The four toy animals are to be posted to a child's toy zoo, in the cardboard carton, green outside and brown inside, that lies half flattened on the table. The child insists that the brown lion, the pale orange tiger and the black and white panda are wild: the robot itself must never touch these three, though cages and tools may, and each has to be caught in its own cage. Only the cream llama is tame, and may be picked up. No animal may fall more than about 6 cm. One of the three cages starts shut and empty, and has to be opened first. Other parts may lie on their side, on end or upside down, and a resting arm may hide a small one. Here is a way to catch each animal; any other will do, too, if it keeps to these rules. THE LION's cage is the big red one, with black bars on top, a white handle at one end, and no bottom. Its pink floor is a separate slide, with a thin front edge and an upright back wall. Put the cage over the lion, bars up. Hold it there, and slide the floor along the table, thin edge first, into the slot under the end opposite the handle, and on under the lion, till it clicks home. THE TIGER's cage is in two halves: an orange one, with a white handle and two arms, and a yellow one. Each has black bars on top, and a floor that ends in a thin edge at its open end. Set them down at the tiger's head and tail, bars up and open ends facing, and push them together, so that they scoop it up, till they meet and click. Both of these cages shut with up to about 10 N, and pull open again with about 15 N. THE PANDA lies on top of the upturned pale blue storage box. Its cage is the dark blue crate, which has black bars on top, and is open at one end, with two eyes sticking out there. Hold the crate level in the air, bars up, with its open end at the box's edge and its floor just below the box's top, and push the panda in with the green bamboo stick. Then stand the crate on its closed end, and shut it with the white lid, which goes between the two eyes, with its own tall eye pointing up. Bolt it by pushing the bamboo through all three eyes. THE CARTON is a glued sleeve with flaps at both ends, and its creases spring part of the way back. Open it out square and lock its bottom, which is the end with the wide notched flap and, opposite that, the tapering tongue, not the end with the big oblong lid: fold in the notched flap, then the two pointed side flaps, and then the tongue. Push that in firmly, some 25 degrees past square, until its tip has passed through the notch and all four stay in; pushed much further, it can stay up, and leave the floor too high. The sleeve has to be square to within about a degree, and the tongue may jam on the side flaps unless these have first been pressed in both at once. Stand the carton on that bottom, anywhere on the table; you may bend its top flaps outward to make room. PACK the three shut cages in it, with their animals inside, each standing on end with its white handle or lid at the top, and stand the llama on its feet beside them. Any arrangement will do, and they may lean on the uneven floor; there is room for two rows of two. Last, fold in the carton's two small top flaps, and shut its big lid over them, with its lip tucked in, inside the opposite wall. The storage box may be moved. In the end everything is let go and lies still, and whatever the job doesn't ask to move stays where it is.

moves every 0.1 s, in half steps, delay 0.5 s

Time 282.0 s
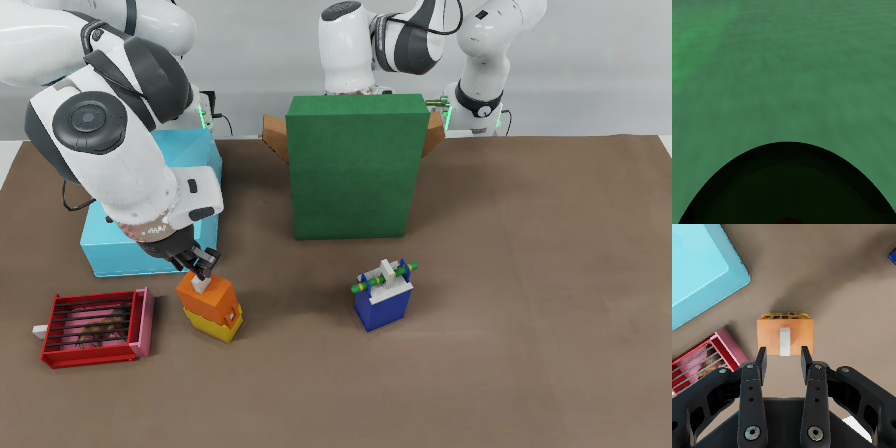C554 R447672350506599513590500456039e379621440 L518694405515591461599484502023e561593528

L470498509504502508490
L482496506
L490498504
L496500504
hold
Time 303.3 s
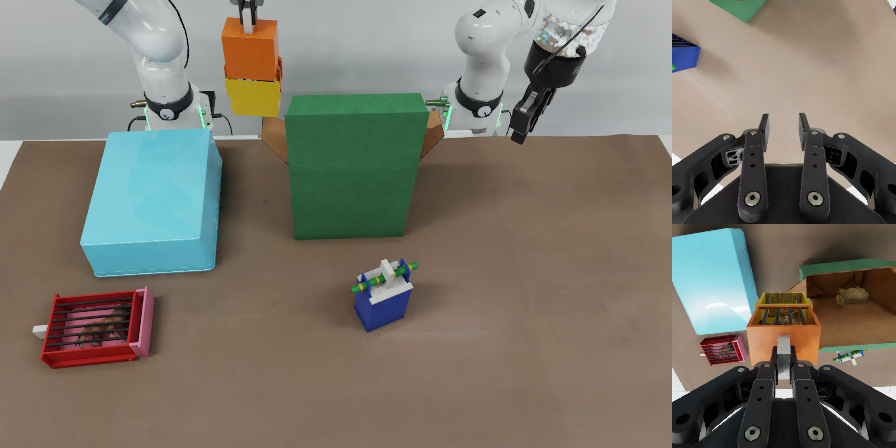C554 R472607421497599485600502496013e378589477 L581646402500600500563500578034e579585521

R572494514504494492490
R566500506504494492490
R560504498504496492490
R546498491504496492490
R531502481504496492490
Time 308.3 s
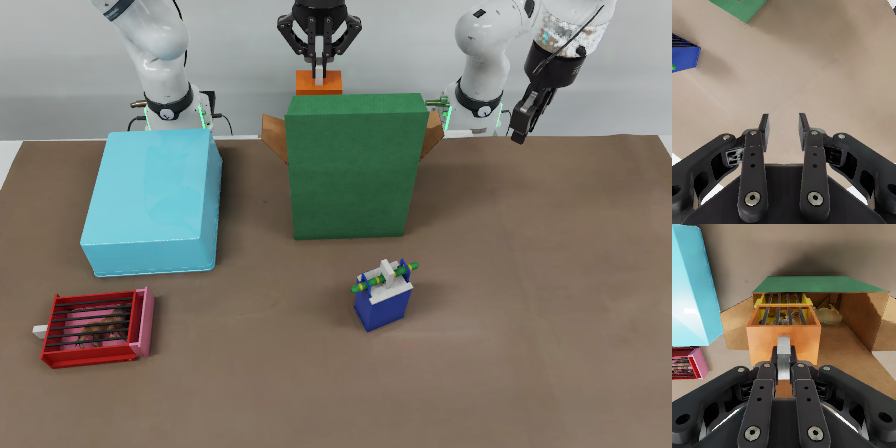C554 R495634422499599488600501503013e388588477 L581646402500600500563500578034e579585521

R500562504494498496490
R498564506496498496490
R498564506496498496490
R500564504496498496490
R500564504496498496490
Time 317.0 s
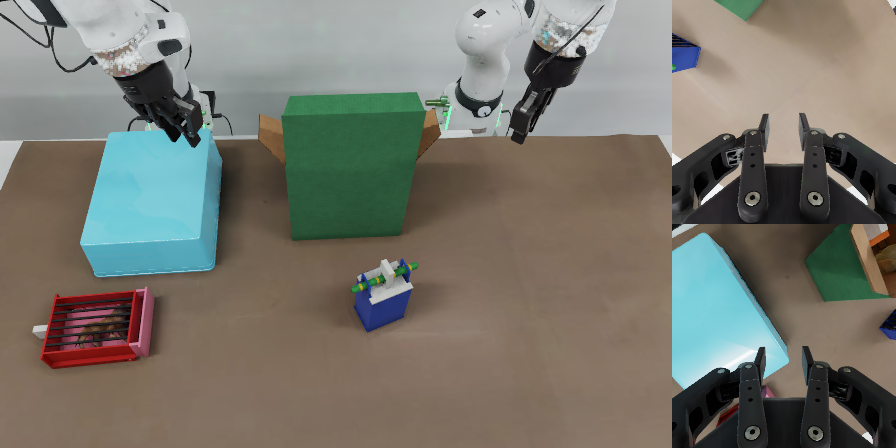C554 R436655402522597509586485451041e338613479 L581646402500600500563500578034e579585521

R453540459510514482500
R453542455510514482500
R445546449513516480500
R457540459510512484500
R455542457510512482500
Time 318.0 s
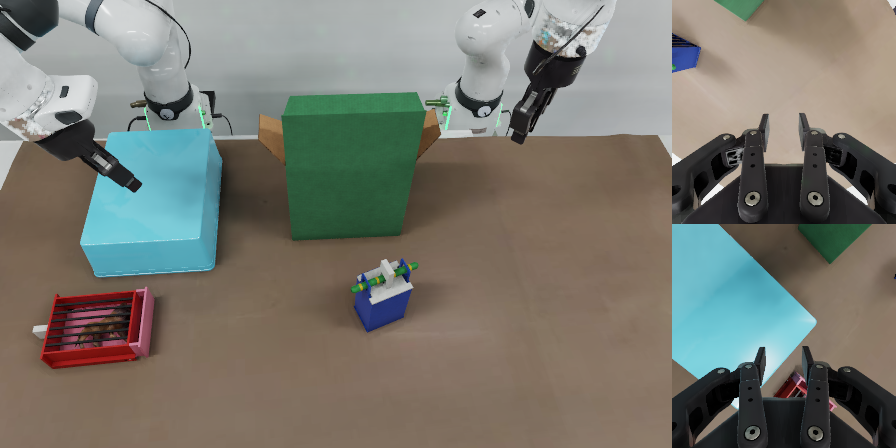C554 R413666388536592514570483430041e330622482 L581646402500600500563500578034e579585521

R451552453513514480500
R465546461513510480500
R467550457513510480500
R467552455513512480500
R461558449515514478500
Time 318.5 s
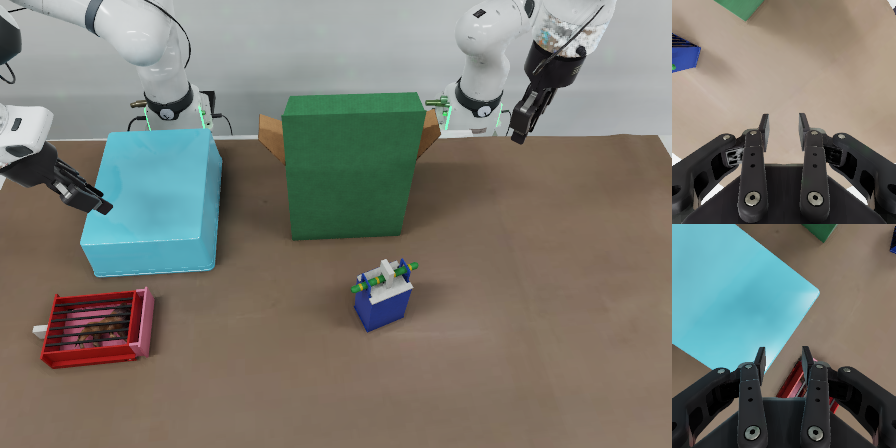C554 R400672380543589514559484421041e328626481 L581646402500600500563500578034e579585521

R477552457513510480500
R479560455515510480500e499550456
R479570451515510480500
R473580445517512480500
R485570456514508482500
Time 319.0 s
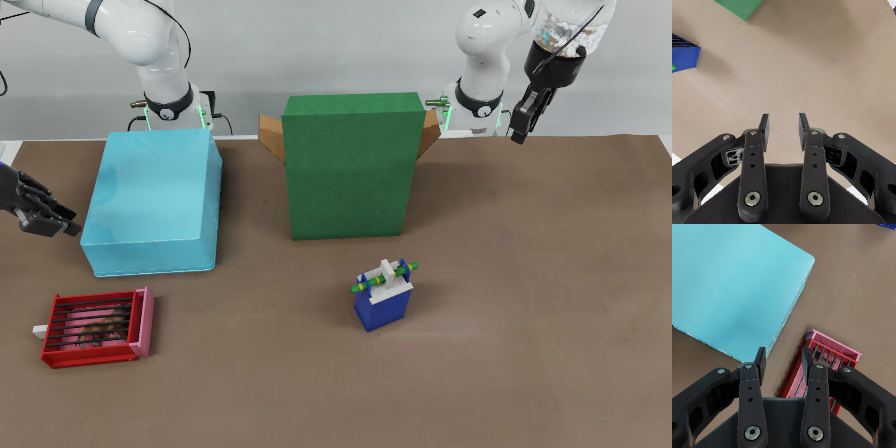C554 R389677373550586513549485414041e327629480 L581646402500600500563500578034e579585521

R487574454515510480500
R487578452515510478500
R479588447517514478500
R489580456515510480500
R489584456515510480500
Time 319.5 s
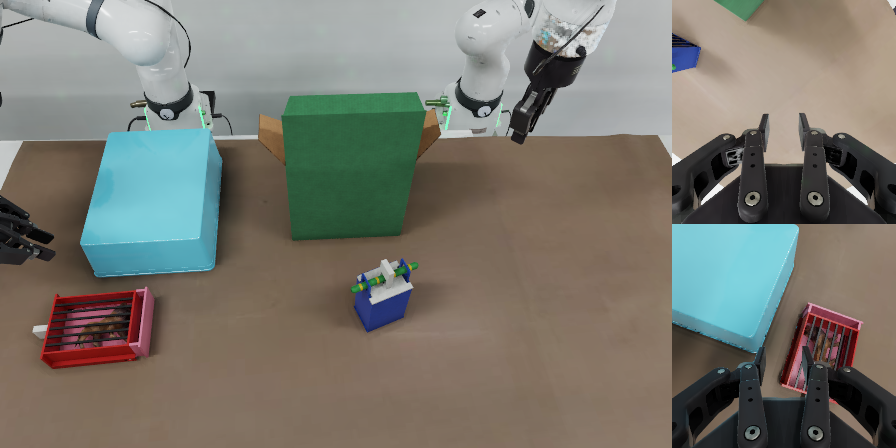C554 R379684365556582512537488408041e327633476 L581646402500600500563500578034e579585521

R489588454517512480500
R485592452519514480500
R493584460519510480500
R499582464516508482500
R505578468516506482500
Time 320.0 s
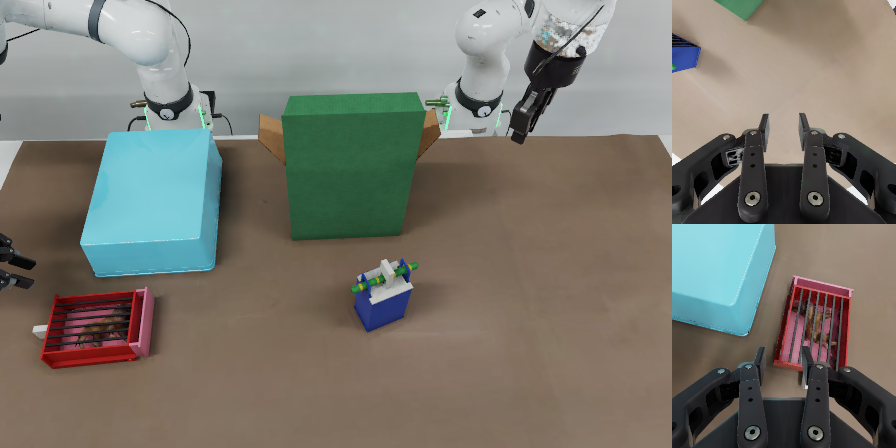C554 R370692356563577509525490404041e328640469 L581646402500600500563500578034e579585521

R507576472514506484500
R511574478514504486500e527546451
R514570482514502488500e527542455
R516568488512500490500
R518564490512498490500
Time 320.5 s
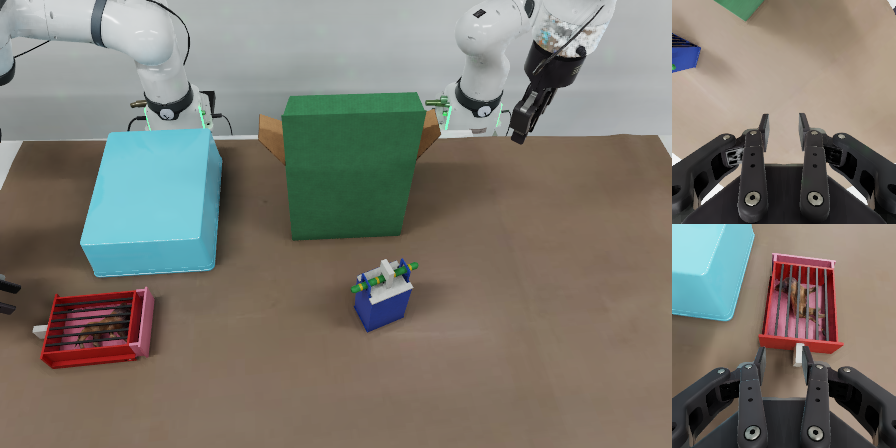C554 R363699349568573506516493402041e330645464 L581646402500600500563500578034e579585521

R520562493510498490500
R520564493510498490500
R520568493510498490500
R524566497510496490500
R528564501508496490500
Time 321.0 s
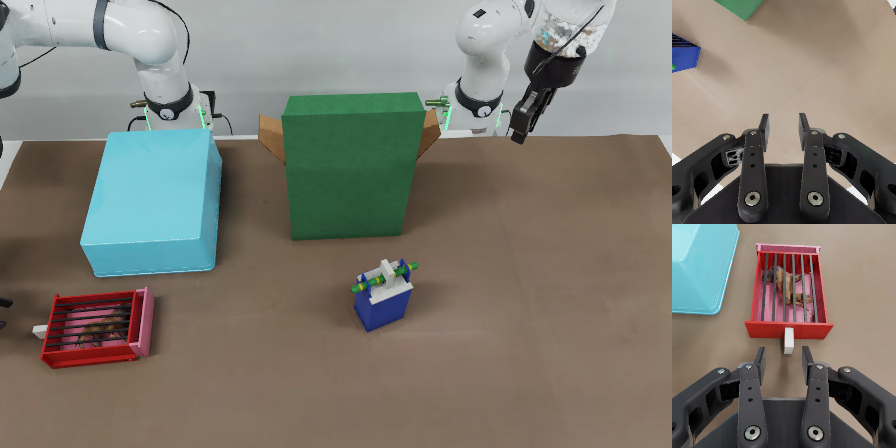C554 R360703344571570505510496401041e332649459 L581646402500600500563500578034e579585521

R532560503508494490500
R534558505508494492500e515528478
R534556507508492492500
R532558507508492494500
R528550505506494496500
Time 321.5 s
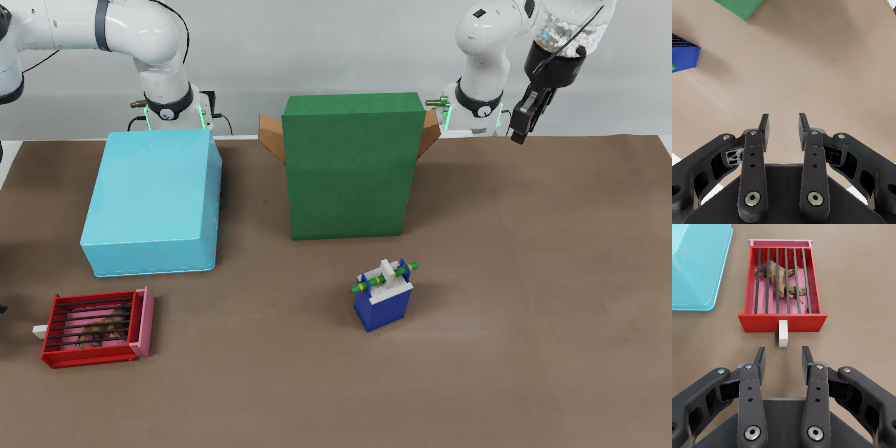C554 R358704342572569504507498400041e334650457 L581646402500600500563500578034e579585521

R520532501504496496500
R508514500
hold
R492494502
R494492502
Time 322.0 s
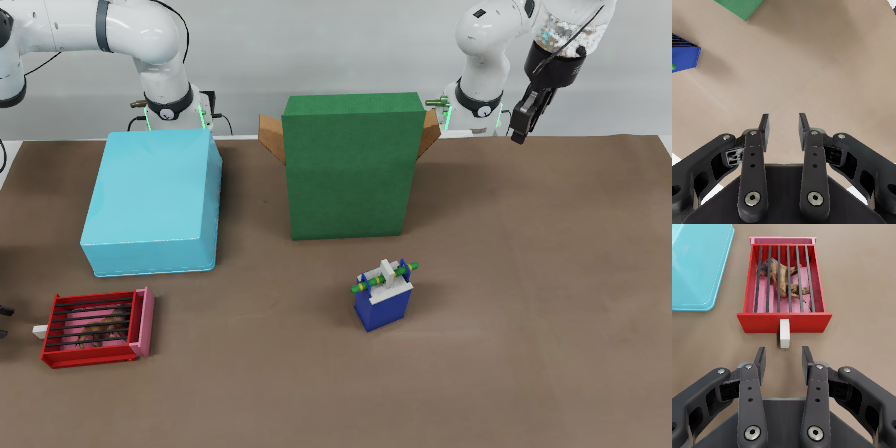C554 R362710343573568508510501401041e335652455 L581646402500600500563500578034e579585521

R500492502
R502494502
R502494504
R502496504
R500498504
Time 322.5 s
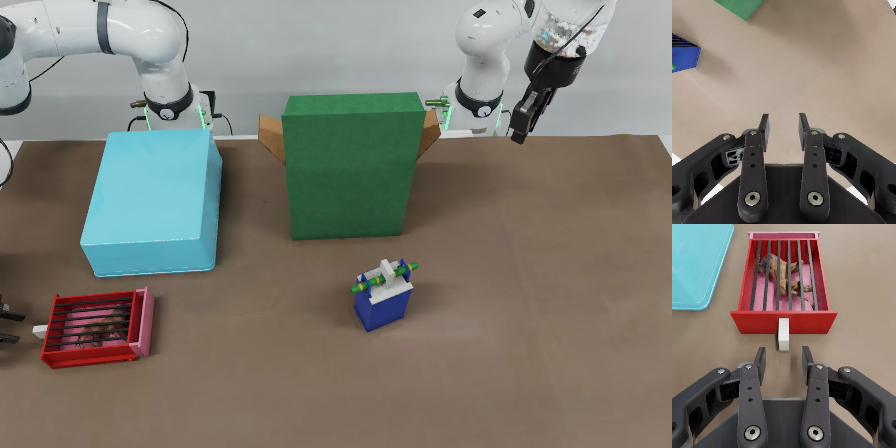C554 R362712343574566508510501401041e336654453 L581646402500600500563500578034e579585521

R500500504
R500500504
R500500504
R500500504
R502502504
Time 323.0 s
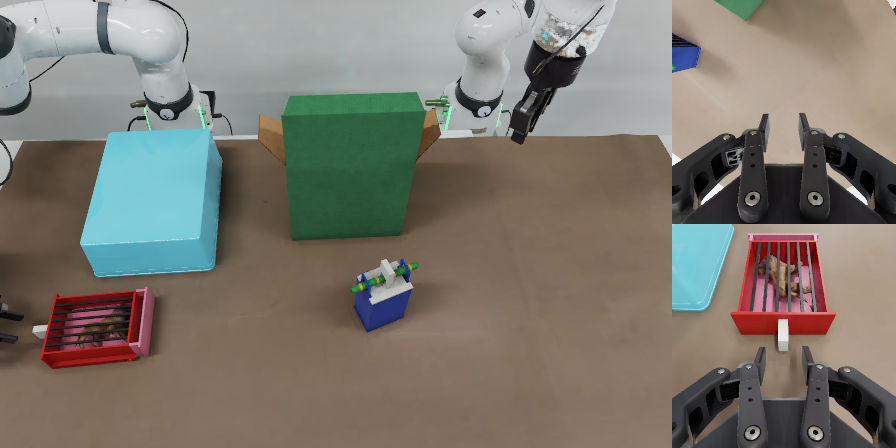C554 R362711343574566508511501401041e336654454 L581646402500600500563500578034e579585521

R502502504
R512512504
R522522505
R528528505
R530532501
R526530497
R518522494
R514518492
R512518492
R512518490498506500500
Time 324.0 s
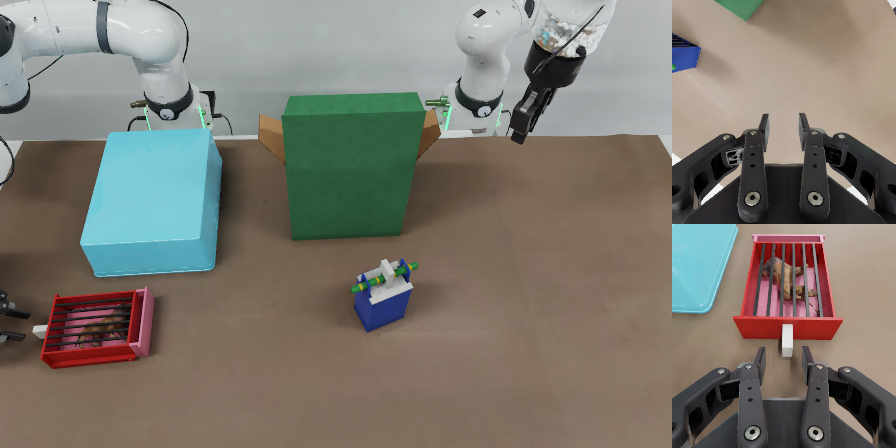C554 R365713344574566510513501401041e335654454 L581646402500600500563500578034e579585521

R514520490e496494506
R514522490e498494504
R510518492
R506510492
R502502492
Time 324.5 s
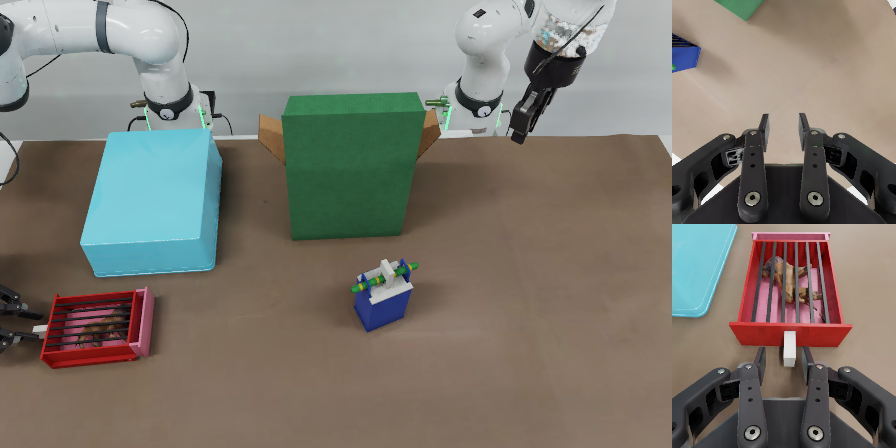C554 R369716345574566511513502401041e334654456 L581646402500600500563500578034e579585521

R498498492
R498498490
R498500490
R498502492
R500502496
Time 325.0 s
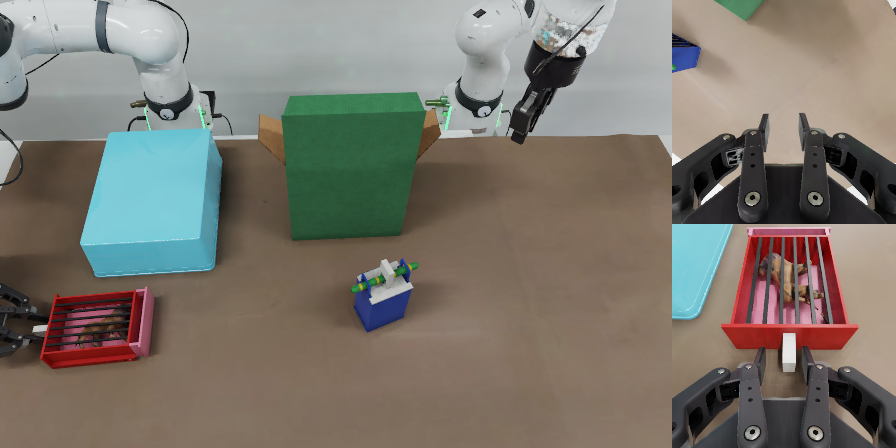C554 R371719345575566510512502401041e334654456 L581646402500600500563500578034e579585521

hold
hold
hold
hold
hold
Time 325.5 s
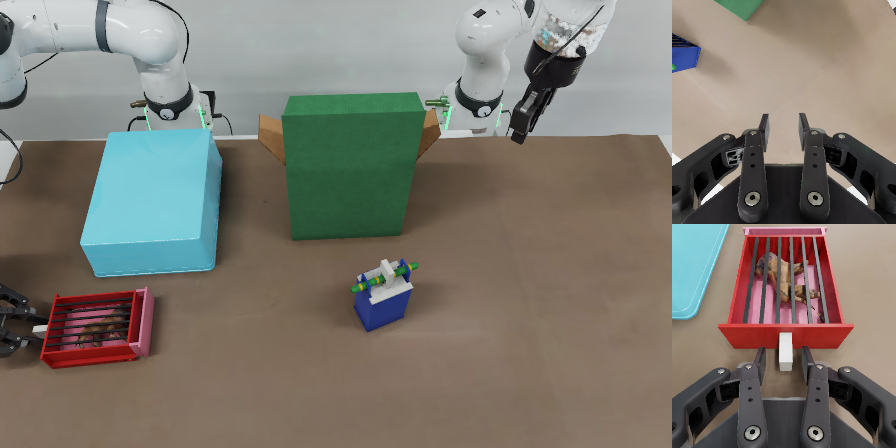C554 R370718344574566508510501401041e334653456 L581646402500600500563500578034e579585521

R500500500500500500460
R500500500500500500460
R500500500500500500461
R500500500500500500475
R500500500500500500488
R500500500500500500488
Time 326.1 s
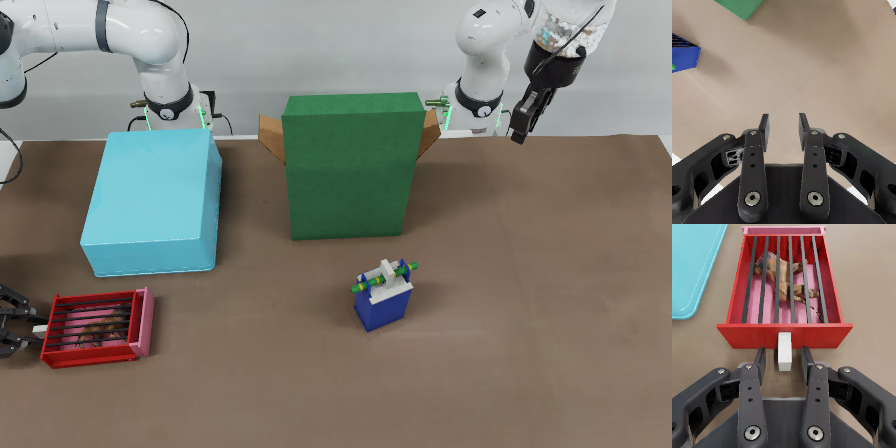C554 R370719344574566508510501401040e334653456 L581646402500600500563500578034e579585521

R500500500500500500488
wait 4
R504480500498500512490
R508462500497500524490
R512446502497498534490
R512434506497500542490
R514432508497500546490
R514432508497502548490
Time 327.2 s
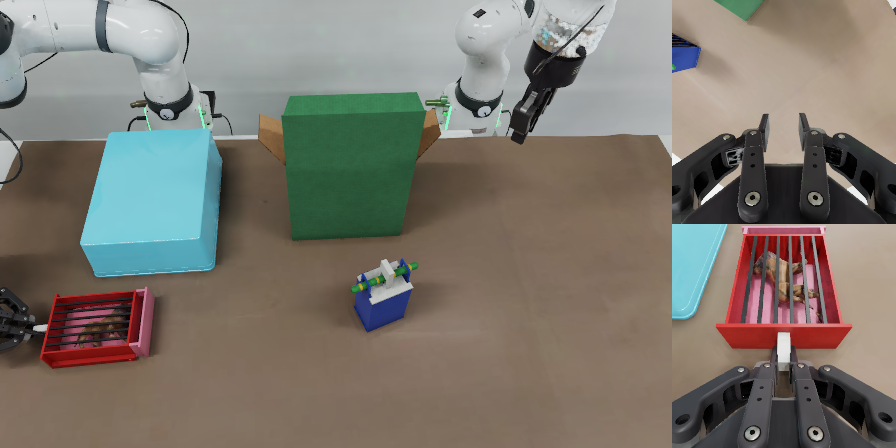C554 R370718344574567508510501401013e334651457 L581646402500600500563500578034e579585521

R516434508497502546490
R518436506497502546490
R520436505495502546490
R522436503495502546490
R526438501493502546490
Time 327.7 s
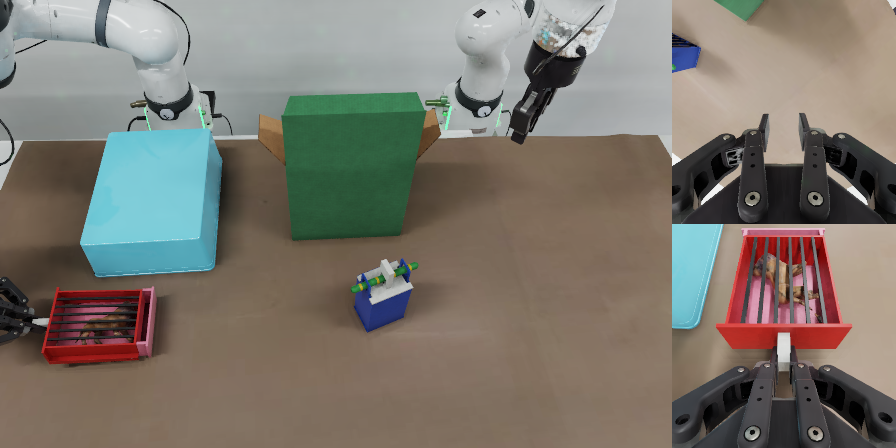C554 R374707344557582506511500401013e336638459 L581646402500600500563500578034e579585521

R528438499493502546490e558416507
R530438497493504548490e564418506
R530438495493504548490
R530438493491504550490
R532440493491502550490
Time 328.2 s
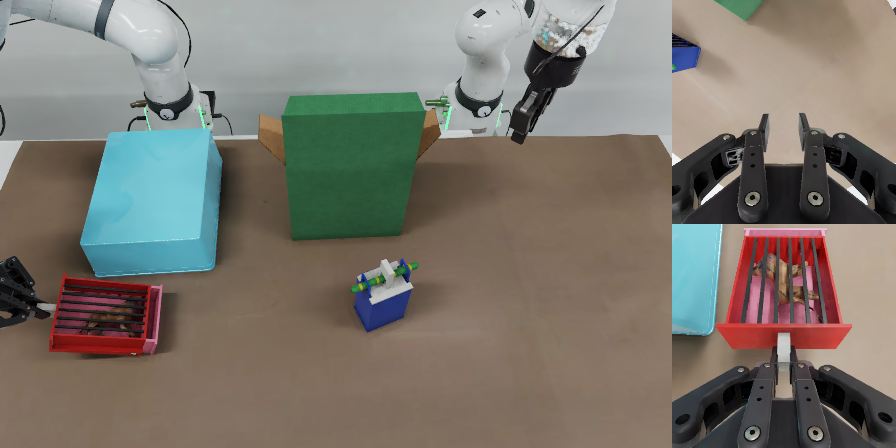C554 R380697346536593505512501401013e343623461 L581646402500600500563500578034e579585521

R534444493491502550490
R534444493491502550490
R536446495491502550490
R538448495491502550490
R540452497491502550490
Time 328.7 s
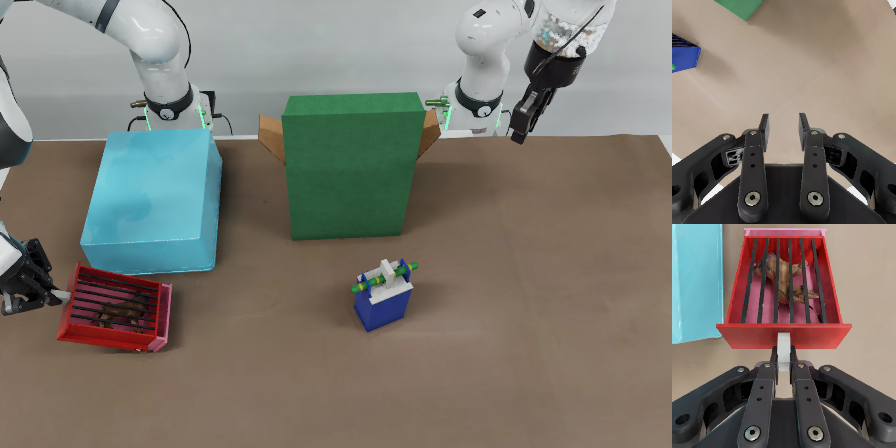C554 R387689347515599503512501401013e352612462 L581646402500600500563500578034e579585521

R542454497491502550490
R544458497491502550490
R544460497491502548490
R546462495491502548490
R548466493491502548490e585500472
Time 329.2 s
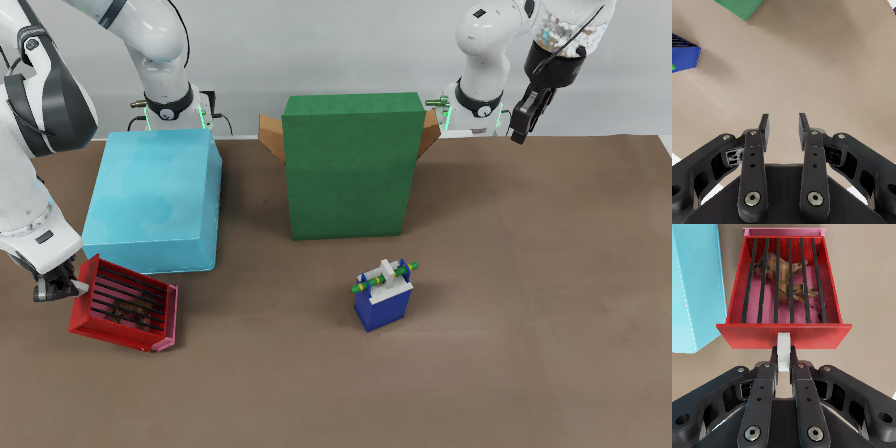C554 R397683348490599500512501401013e365604461 L581646402500600500563500578034e579585521

R550470493493504546490e585508466
R550472493493504546490
R536478491493504534490
R532480491493504530490
R528484489493504526490
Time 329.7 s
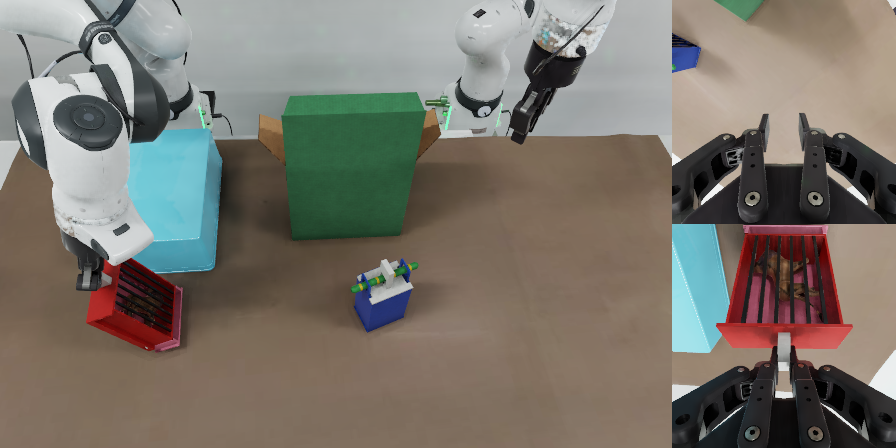C554 R408678350462592496512501401013e379601458 L581646402500600500563500578034e579585521

R526484487493504526490
R526484483493502522490
R529488481494502518490
R527490477494502516490
R527490477494504514490
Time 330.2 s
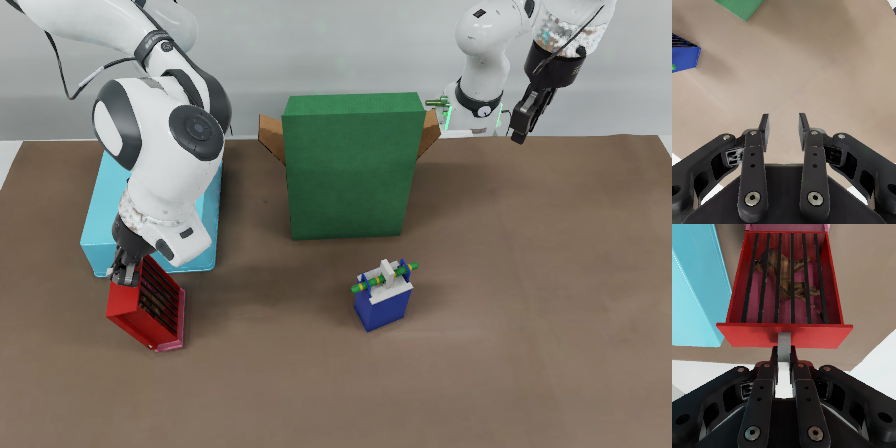C554 R415677352446584494512501401013e390601455 L581646402500600500563500578034e579585521

R523492477494504512490
R519498476494504510490
R515502476494504506490
R511502476494504504490
R511502476494504504490
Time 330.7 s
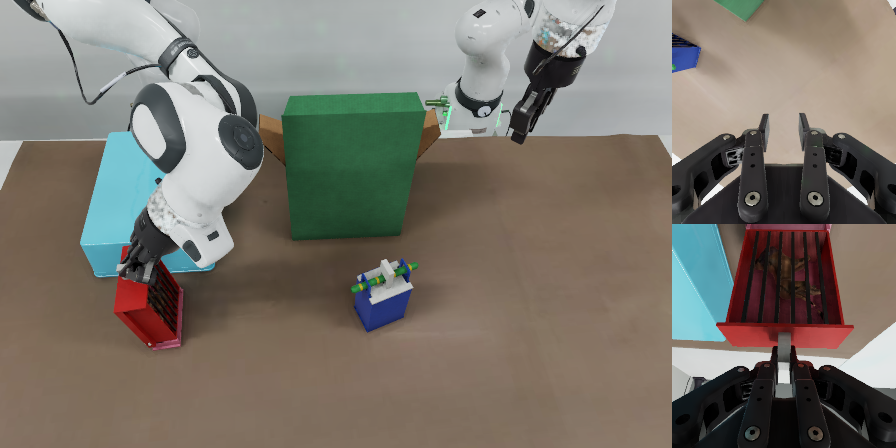C554 R419677353437577493513502401013e394603453 L581646402500600500563500578034e579585521

R511502474494504504490
R511502474494504504490
R511502474494504504490
R511502474494504504490
R511502476
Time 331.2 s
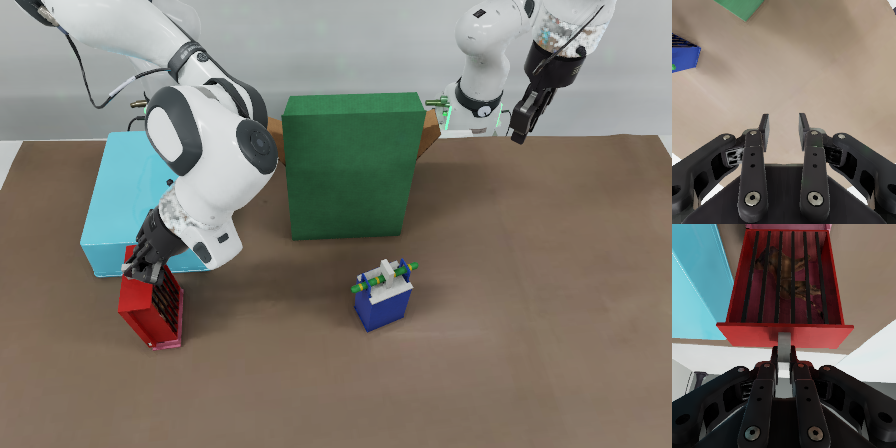C554 R420677353435576493513502401013e396604452 L581646402500600500563500578034e579585521

R511502480
R508502484
R506502490
R504502496
R506502500
R506502502
R506502502
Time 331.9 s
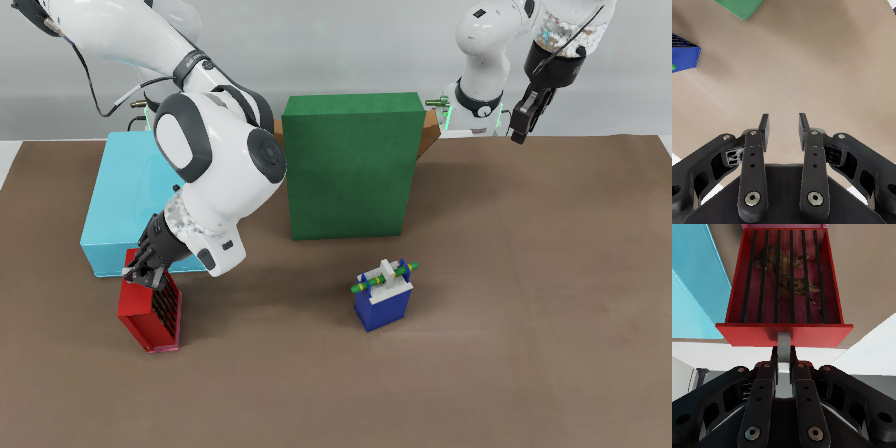C554 R420677350432573493511500401013e397606449 L581646402500600500563500578034e579585521

R504502502
hold
hold
hold
hold
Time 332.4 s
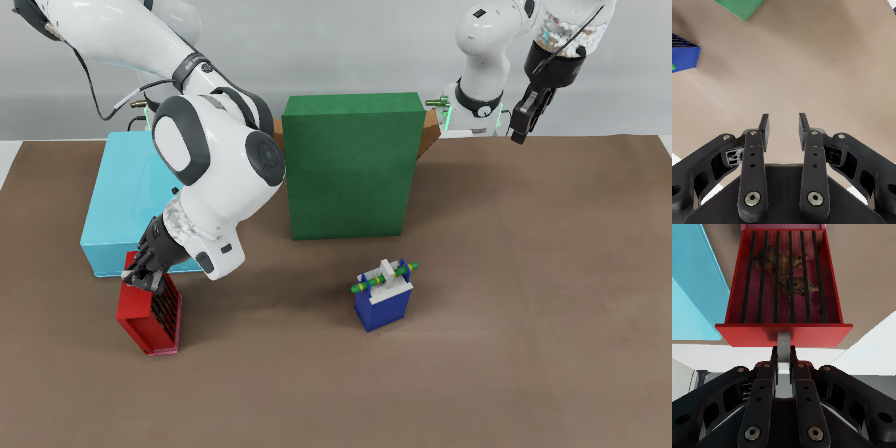C554 R421677350433574493510500401013e397607449 L581646402500600500563500578034e579585521

hold
hold
hold
R498486504
R498472504
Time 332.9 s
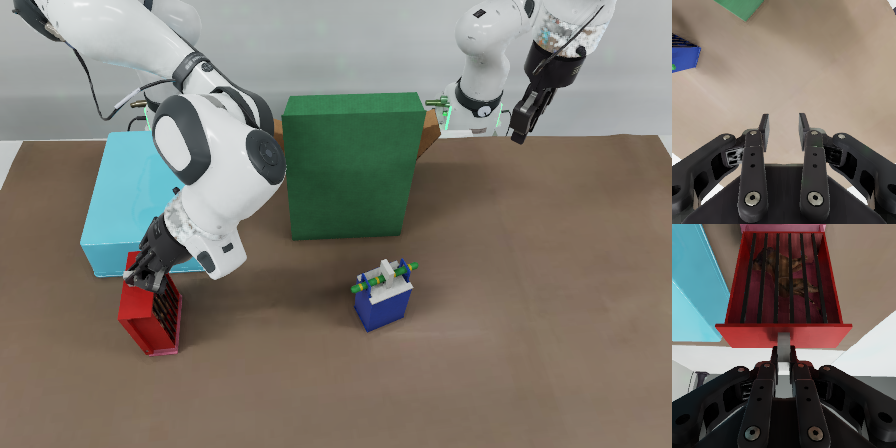C554 R421677349434574492510499401013e397607449 L581646402500600500563500578034e579585521

R500470502500484500490
R500470502500470500490
R498470506500458502490
R494468510500450506490
R488468514498446510490
R486468514498446514490
R482468514496446516490
